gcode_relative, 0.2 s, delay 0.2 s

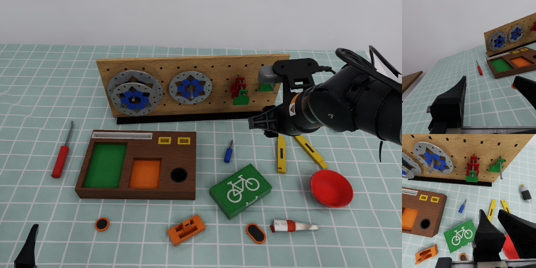R 400 -124 139, 57 11 -82, 17 -98 -1, 34. L 177 314 151, 96 7 -25, -2 -95 -32, 100. Camera 34 32 551, 63 -2 -78, 0 -100 3

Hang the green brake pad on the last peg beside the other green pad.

T1 G91 G1 X18.0 Y14.2 Z0.0 A0.1 B-1.2 C-0.8 S33.3
